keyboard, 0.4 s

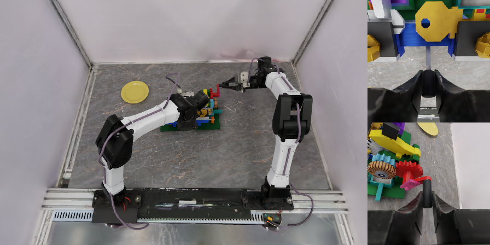R 162 815 638, -97 23 11, -3 -54 84, 15. L -13 863 446, 1 93 37, 100 -2 3, 20. Camera 962, -3 88 48, 100 3 0

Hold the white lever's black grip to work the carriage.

R> a1 f47 w7 k4 e1 x15 L> r1 w1 k1 x20
